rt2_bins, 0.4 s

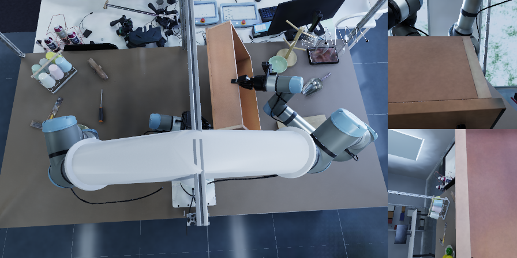R 449 -242 452, 33 85 -42, -1 -44 -90, 16. L 235 -123 363, -10 -96 -25, -99 10 0, 0. Camera -170 -5 1633, 31 -1 -95, -6 -100 0

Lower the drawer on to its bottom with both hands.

0 128 128 128 128 128 128 255 128 127 128 128 128 128 255
